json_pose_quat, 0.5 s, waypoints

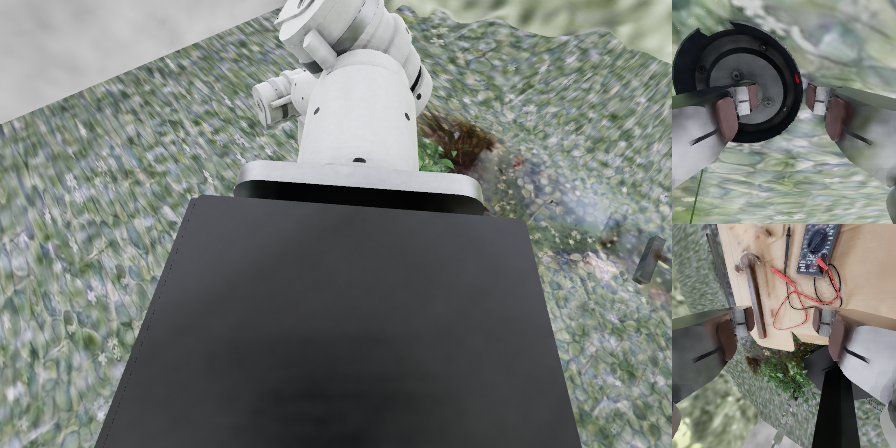R 519 -312 863, 35 30 -89, -68 -57 -46, 101. L -176 785 22, -10 7 -99, -86 49 12, 85. Base. Head 95 62. Camera -4 64 1236, -4 47 -88, 100 9 0
{"right": {"position": [0.519, -0.312, 0.863], "rotation": [0.217, -0.879, 0.412, -0.100], "gripper": 0.101}, "left": {"position": [-0.176, 0.785, 0.022], "rotation": [0.025, 0.500, -0.864, -0.053], "gripper": 0.085}, "base": [0.000, 0.000, 0.000], "head": [1.659, 1.081]}

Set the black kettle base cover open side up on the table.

{"right": {"position": [0.519, -0.312, 0.864], "rotation": [0.213, -0.881, 0.412, -0.099]}, "left": {"position": [-0.178, 0.785, 0.019], "rotation": [0.008, 0.497, -0.867, -0.021], "gripper": 0.087}, "head": [1.656, 1.081]}
